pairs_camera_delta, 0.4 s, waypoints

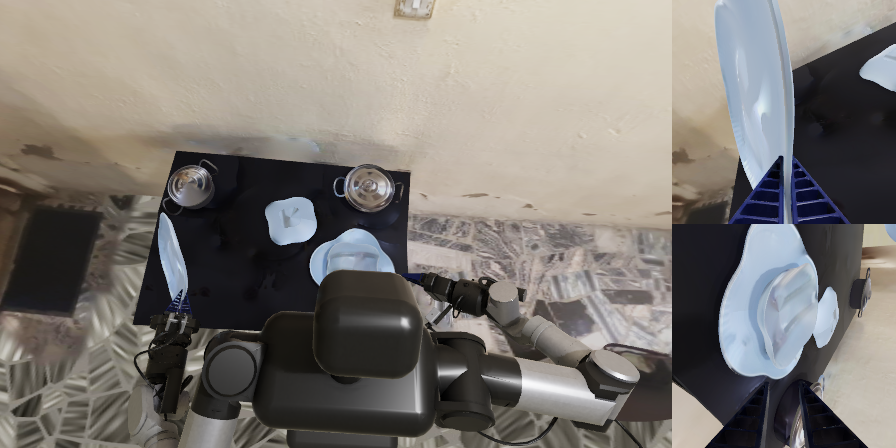R 212 161 1111, -77 -10 63, -53 -45 -72, 26. L -426 192 1033, -1 -83 55, 90 24 37, 7. Camera 1234, -1 -31 -95

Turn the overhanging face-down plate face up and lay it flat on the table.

R: position x=+0 y=+0 z=+0 grip=+1 | L: position x=+1 y=-8 z=+50 rotation rx=-9.1 ry=-26.2 rz=+15.6 grip=-7
